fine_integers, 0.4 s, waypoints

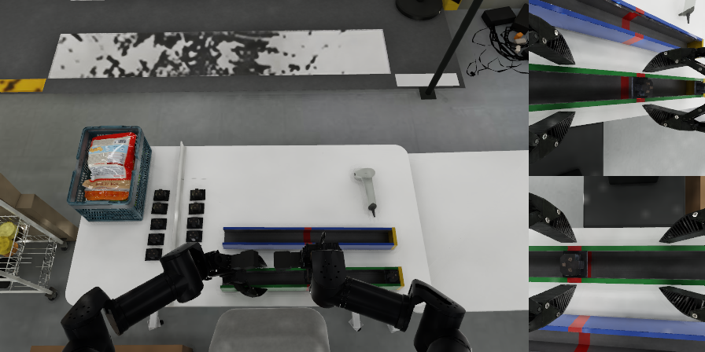R 354 -135 75, 0 1 -100, 100 -2 0, 65. L 359 14 53, -2 -61 -79, -100 2 1, 71. Camera 70 6 1362, 45 0 -90, -4 -100 -1
35415,-13516,7459,-22418,-21935,-75,6525,35884,1354,5347,18223,-18607,6117,7052

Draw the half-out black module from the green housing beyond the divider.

35167,-25865,6452,-22446,-21893,-63,9361,35655,-10170,7959,18133,-18601,6217,7206
